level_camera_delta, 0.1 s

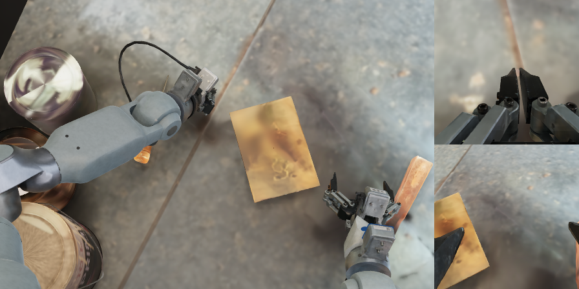R 291 1091 211, 14 57 81, 98 1 -18, 101. L -8 1271 465, 39 79 47, 77 0 -63, 5. Camera 1329, 0 97 25, 100 0 0

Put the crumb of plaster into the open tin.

L503498500500500499495
